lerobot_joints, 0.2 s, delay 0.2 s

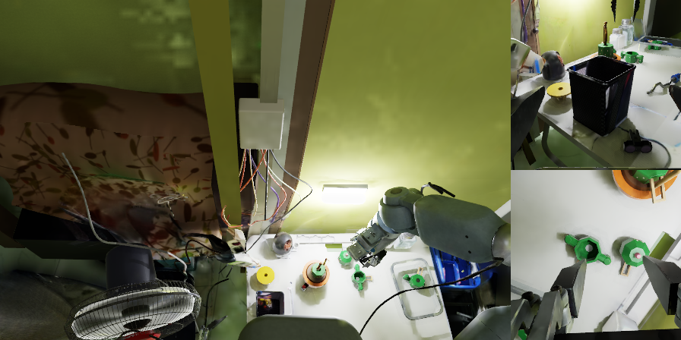R joints -116 -49 53 105 30 5 -46, 393 -238 133, -7 12 -99, 80 60 1, 52. L joints 126 -65 -35 -116 -15 -34 37, 188 96 128, 67 -74 -9, -74 -67 0, 100. Camera 15 54 1300, 49 1 -87, 2 -100 0
{"right_j1.pos": -116.2, "right_j2.pos": -49.4, "right_j3.pos": 53.1, "right_j4.pos": 105.0, "right_j5.pos": 30.2, "right_j6.pos": 4.6, "right_j7.pos": -45.8, "right_grip.pos": 51, "left_j1.pos": 126.1, "left_j2.pos": -64.9, "left_j3.pos": -35.1, "left_j4.pos": -116.0, "left_j5.pos": -14.7, "left_j6.pos": -34.3, "left_j7.pos": 36.8, "left_grip.pos": 99}

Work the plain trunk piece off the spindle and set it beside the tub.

{"right_j1.pos": -117.3, "right_j2.pos": -56.2, "right_j3.pos": 58.3, "right_j4.pos": 109.6, "right_j5.pos": 32.4, "right_j6.pos": -0.9, "right_j7.pos": -44.5, "right_grip.pos": 52, "left_j1.pos": 126.1, "left_j2.pos": -64.9, "left_j3.pos": -35.1, "left_j4.pos": -116.0, "left_j5.pos": -14.7, "left_j6.pos": -34.3, "left_j7.pos": 36.8, "left_grip.pos": 100}
